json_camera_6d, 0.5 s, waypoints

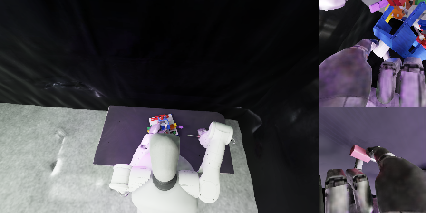R 357 272 1348, 3 54 84, -29 81 -51, 16, tips -37 -83 196, -34 -105 195, -18 -75 99, 1 -78 91, 19 -87 80. L 52 165 1261, 77 -5 64, -39 -83 41, 18, tips -41 82 195, -40 109 195, -17 75 101, 3 76 93, 21 82 84. Camera 1324, 2 -53 -85
{"right": {"position": [0.357, 0.272, 1.348], "rotation": [0.957, 0.225, -0.181, -0.287, 0.811, -0.509], "gripper": 0.016, "thumb": [-0.037, -0.083, 0.196], "index": [-0.034, -0.105, 0.195], "middle": [-0.018, -0.075, 0.099], "ring": [0.001, -0.078, 0.091], "little": [0.019, -0.087, 0.080]}, "left": {"position": [0.052, 0.165, 1.261], "rotation": [-0.504, 0.560, 0.657, -0.391, -0.826, 0.405], "gripper": 0.018, "thumb": [-0.041, 0.082, 0.195], "index": [-0.040, 0.109, 0.195], "middle": [-0.017, 0.075, 0.101], "ring": [0.003, 0.076, 0.093], "little": [0.021, 0.082, 0.084]}}

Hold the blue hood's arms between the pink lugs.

{"right": {"position": [0.357, 0.272, 1.348], "rotation": [0.957, 0.226, -0.181, -0.288, 0.811, -0.509], "gripper": 0.009, "thumb": [-0.037, -0.083, 0.196], "index": [-0.034, -0.105, 0.195], "middle": [-0.018, -0.075, 0.099], "ring": [0.001, -0.078, 0.091], "little": [0.019, -0.087, 0.080]}, "left": {"position": [0.053, 0.170, 1.268], "rotation": [-0.504, 0.559, 0.658, -0.390, -0.827, 0.404], "gripper": 0.010, "thumb": [-0.041, 0.082, 0.195], "index": [-0.040, 0.110, 0.196], "middle": [-0.017, 0.075, 0.101], "ring": [0.003, 0.076, 0.093], "little": [0.021, 0.082, 0.084]}}
